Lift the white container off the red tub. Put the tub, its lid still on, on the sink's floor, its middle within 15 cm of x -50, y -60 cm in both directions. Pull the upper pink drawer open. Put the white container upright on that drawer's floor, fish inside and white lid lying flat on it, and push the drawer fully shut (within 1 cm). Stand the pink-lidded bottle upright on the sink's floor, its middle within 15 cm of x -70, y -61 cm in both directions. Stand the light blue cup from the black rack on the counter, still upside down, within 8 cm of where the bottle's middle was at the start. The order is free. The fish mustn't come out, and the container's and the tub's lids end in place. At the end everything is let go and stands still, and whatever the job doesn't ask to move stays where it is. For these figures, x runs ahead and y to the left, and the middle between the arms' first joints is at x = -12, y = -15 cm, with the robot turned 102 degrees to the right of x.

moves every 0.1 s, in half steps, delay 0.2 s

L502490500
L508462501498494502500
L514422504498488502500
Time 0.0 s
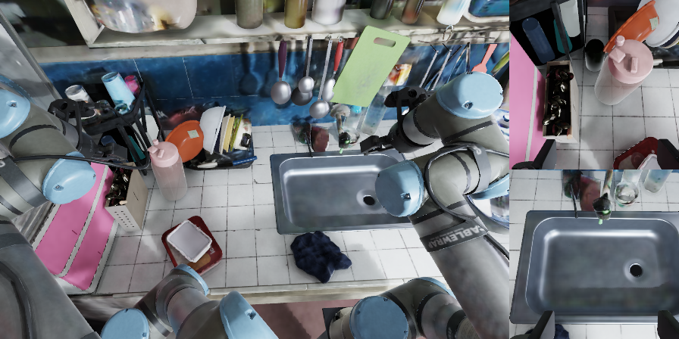C550 R583637372500588547600497505087 L400636368500588548600498505088

L524384504497482504500
L532356503497478504500
L541336498499474506500
L544326493503470505500
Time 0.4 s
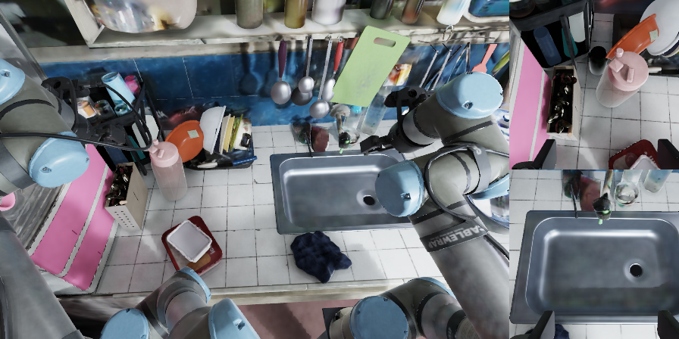C550 R583637372500588547600497505087 L404621368494588547599499513088

L547324485509470505500
L548334479511470506500
L546350475514474504500
L538374474512476502500
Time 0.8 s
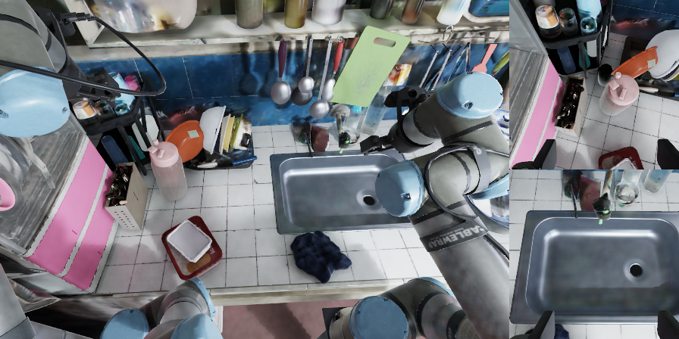C550 R583637372500588547600497505087 L412589366483586547595502531088

L530406476512482500500
L519440485508488501500
L507474493
L500494500
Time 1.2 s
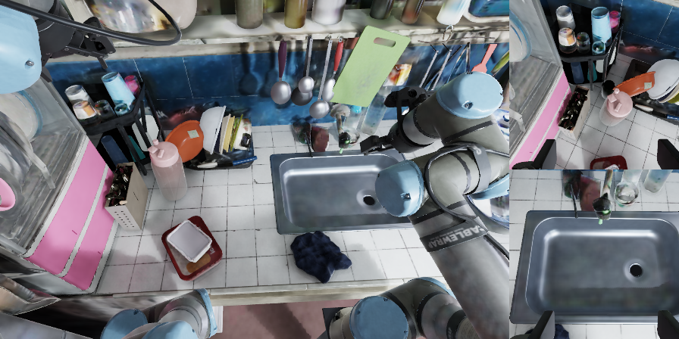C550 R583637372500588547600497505087 L418568362475582551590500544088

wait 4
R493496505500498500500
R472488522498490500500
R440476549496478497500
R404466574493468495500
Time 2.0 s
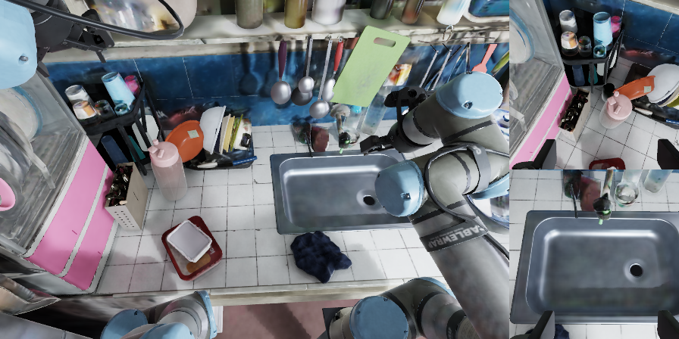C550 R582637372500588547600497506087 L419566361474582551589500546088

R368462593491458495500
R334464606491450495500
R301472613491442495500
R268484612489438492500
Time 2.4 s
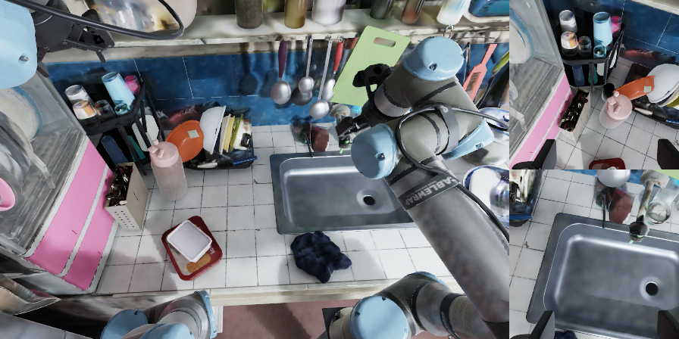C550 R563631386493591542596495527087 L419566361474582551589500546088

R241498604489434492500
R219518590489432492500
R206538570491430493500
R202558545491432493500
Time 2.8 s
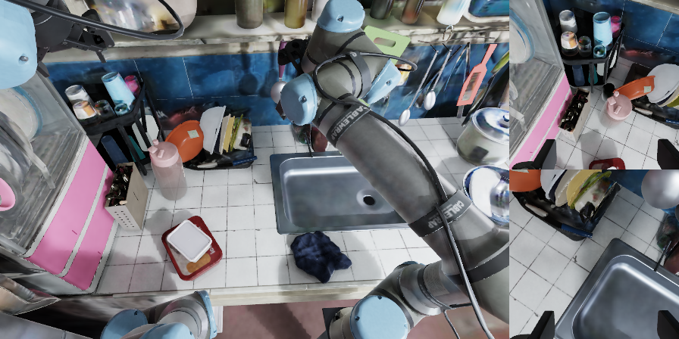C550 R520628406482593531578495563087 L419566361474582551589500546088

R210572518491434495500
R221584496491438495500
R248590478492444497500
R281588464494452497500
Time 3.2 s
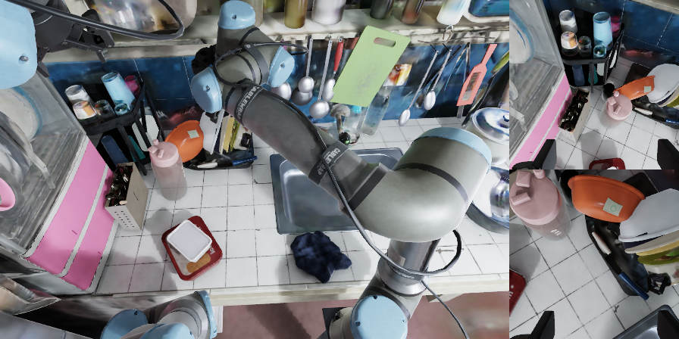C550 R466639414476596516544496590087 L419566361474582551589500546088

R322578460494460497500
R368562464496470497500
R421542476498482500500
R465520489498492500500
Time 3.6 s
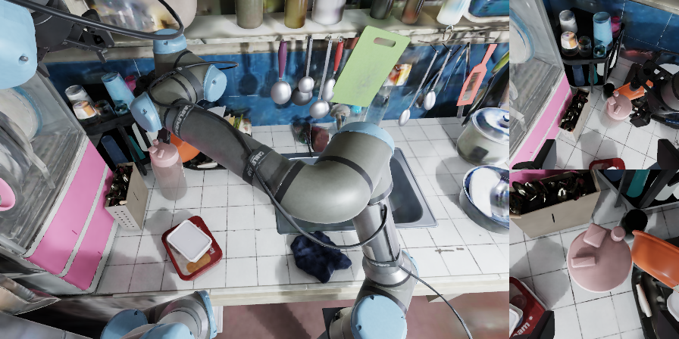C550 R428654408475597505516499599087 L419566361474582551589500546088

R490506498
hold
hold
hold
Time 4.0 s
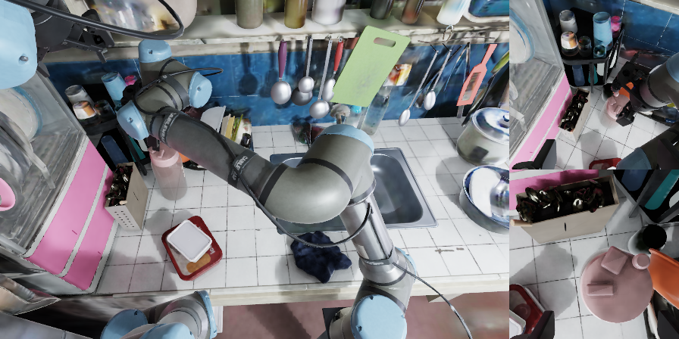C550 R421657406475597502510501599087 L419566361474582551589500546088

R490532500
R474590500
R470614497
R482574497
R496524497
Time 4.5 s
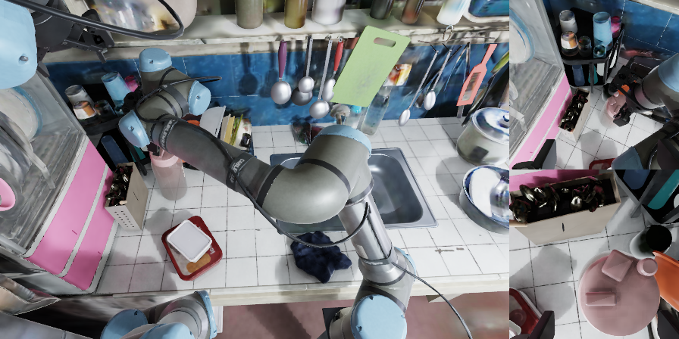C550 R418666406475597502510501600087 L419566361474582551589500546088

hold
hold
hold
hold
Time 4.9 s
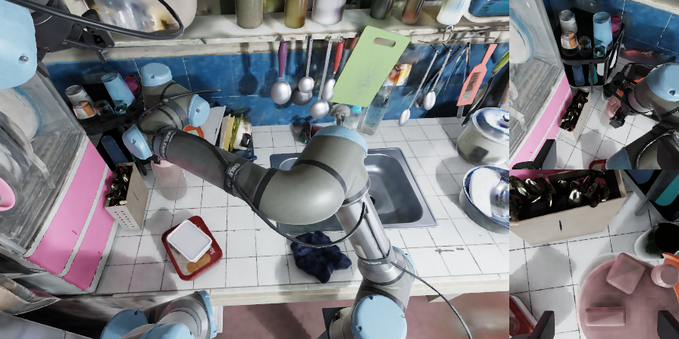C550 R417673406475597502510501600087 L419566361474582551589500546088

R498498500502502500460
R500498500502502500460
R500498500500500500460
R500498500500500500460
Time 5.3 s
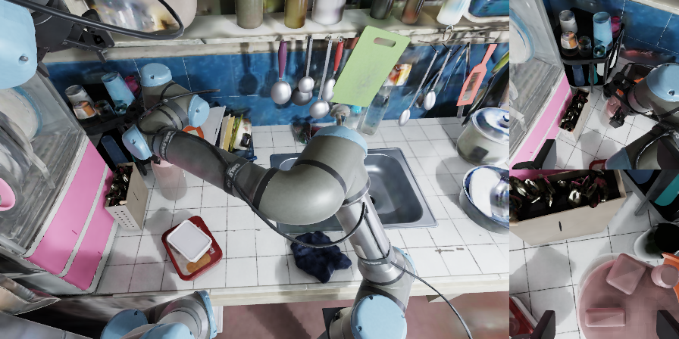C550 R416673406475597503511500599078 L419566361474582551589500546088

R500500500498500500460
R502506500500500500460
R502504500498500500468
R502504500500500500469
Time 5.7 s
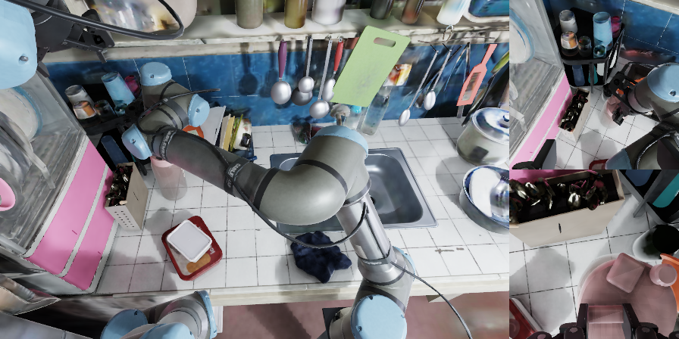C550 R416672406474597503511500599032 L419566361474582551589500546088

R500504500498500498469
R500504500
R500492500
R500480500
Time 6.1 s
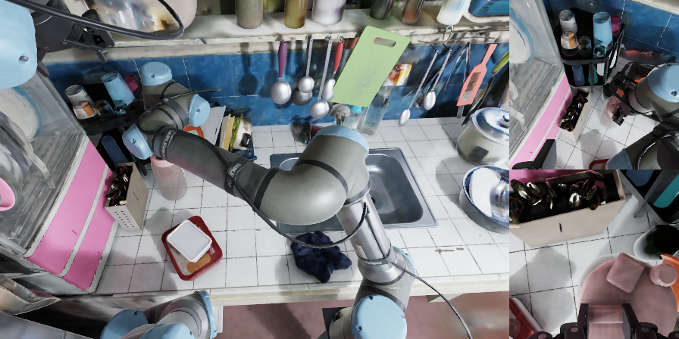C550 R416672406474597502510500599031 L419566361474582551589500546088

R500470500
R500474502
R500474502
R498470502
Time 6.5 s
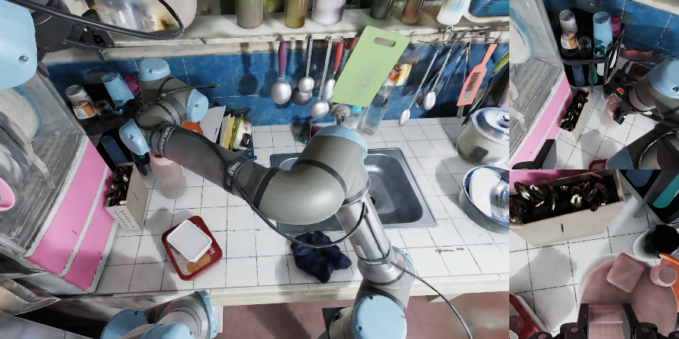C550 R417668405475597502510501599031 L419566361474582551589500546088

R498466502
R500480500
R500490500
hold
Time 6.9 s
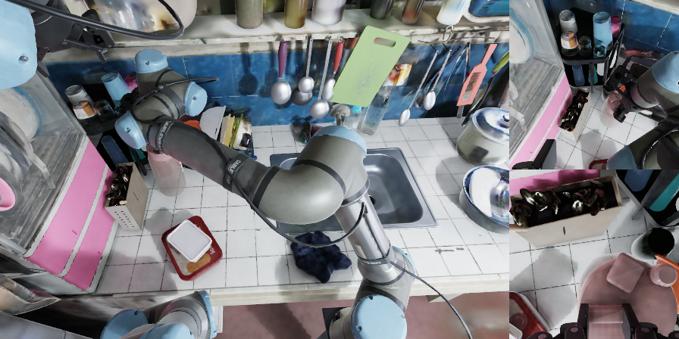C550 R417663405475597502510501599031 L419566361474582551589500546088

R498496502
R500496502
hold
hold
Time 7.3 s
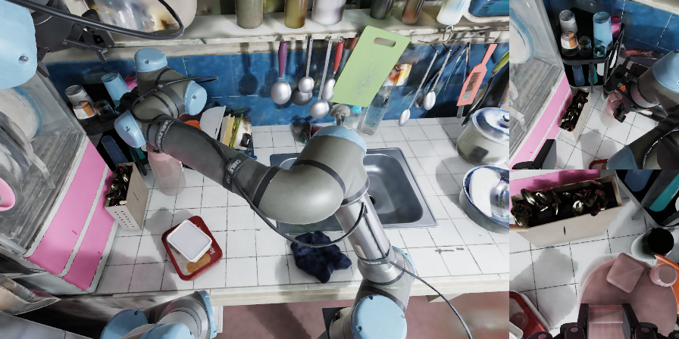C550 R417663405475597502510501599031 L419566361474582551589500546088

hold
R512496502500504500490
R544484503500510500490
R591468502500520500490
R636454499502530500490
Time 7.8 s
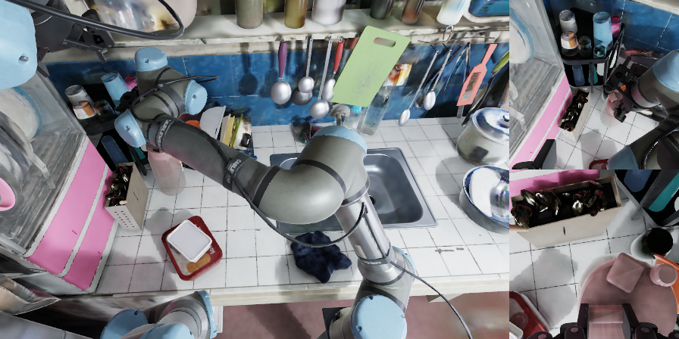C550 R418662406475597502512501599031 L419566361474582551589500546088

R671452492502536500490
R695458481502540500490
R705468471500542500490
R704482461500544500490
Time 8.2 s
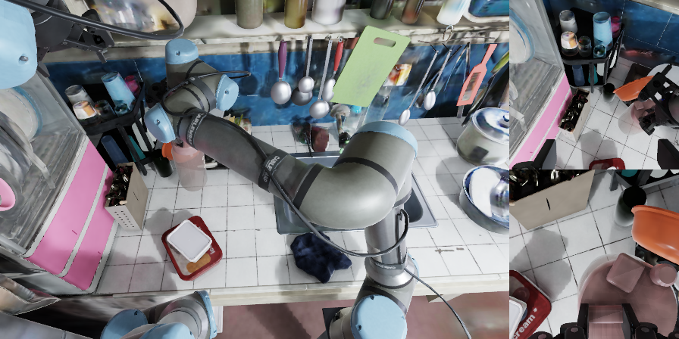C550 R443655405476597507530500595031 L419566361474582551589500546088

R691496454500542502490
R665506453502536502490
R628510459502528502490
R579508474500516500490
